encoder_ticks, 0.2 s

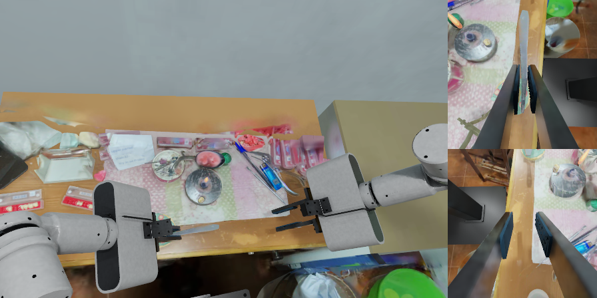R joints 14 87 -70 -70 26 -37 71, 449 -224 113, 0 59 -81, 100 0 0, 27. L joints -131 -96 146 -78 -49 74 30, 459 -1 92, 1 -59 -81, -100 -1 0, 9. Camera 382 29 733, 35 -23 -91, -18 -97 18
2212,3033,1257,1256,2344,1623,2858,27,561,959,3714,1155,1491,2887,2389,9

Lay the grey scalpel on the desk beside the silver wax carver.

2226,3010,1252,1242,2339,1614,2842,28,574,1054,3681,1060,1450,2924,2402,2
